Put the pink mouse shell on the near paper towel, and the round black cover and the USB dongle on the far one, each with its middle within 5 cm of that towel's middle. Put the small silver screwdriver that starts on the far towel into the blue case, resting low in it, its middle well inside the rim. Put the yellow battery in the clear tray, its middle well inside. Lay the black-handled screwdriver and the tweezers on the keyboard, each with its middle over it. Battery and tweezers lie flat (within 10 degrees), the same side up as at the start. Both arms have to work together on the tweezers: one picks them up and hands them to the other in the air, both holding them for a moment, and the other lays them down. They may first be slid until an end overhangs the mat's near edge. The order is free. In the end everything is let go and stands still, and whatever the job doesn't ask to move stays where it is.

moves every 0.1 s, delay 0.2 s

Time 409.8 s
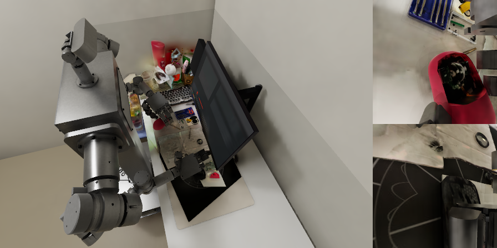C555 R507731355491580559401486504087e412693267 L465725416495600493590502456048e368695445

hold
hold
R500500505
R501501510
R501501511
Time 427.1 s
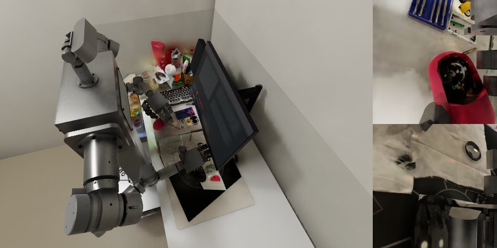C555 R512731362495583556401490505070e417696273 L465725416495600493590502456048e368695445

R502500500
R502500499501500500500
R503500499e506503495
R503501499
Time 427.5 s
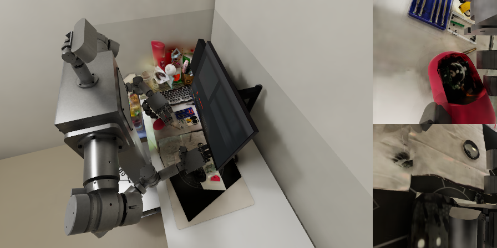C555 R513731362495582557401490505070e418696272 L465725416495600493590502456048e368695445

R502500500501500500500
R502500499
R502501499
R502501499
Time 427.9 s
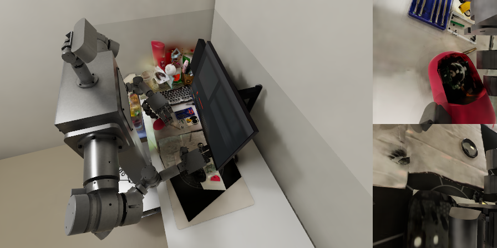C555 R514731361495582558401490505070e420697271 L465725416495600493590502456048e368695445

R502500500
hold
hold
hold
